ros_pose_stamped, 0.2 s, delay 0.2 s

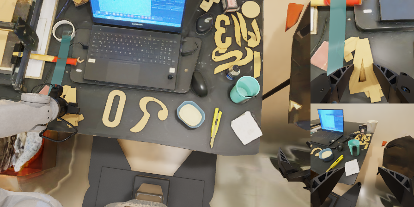R 256 -429 179, 76 27 -58, 34 -94 1, 89. L 329 353 17, 29 0 -96, -1 -100 0, 56. Camera 157 -7 998, 22 3 -97, 14 -99 0
right_pose: {position: {x: 0.2558, y: -0.4289, z: 0.1795}, orientation: {x: -0.876, y: -0.155, z: -0.450, w: 0.076}}
right_gripper: {position: 0.0892}
left_pose: {position: {x: 0.3285, y: 0.3534, z: 0.0169}, orientation: {x: -0.989, y: 0.003, z: -0.145, w: 0.001}}
left_gripper: {position: 0.0558}

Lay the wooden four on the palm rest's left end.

left_pose: {position: {x: 0.3289, y: 0.3533, z: 0.0285}, orientation: {x: -0.989, y: 0.003, z: -0.149, w: 0.001}}
left_gripper: {position: 0.0146}
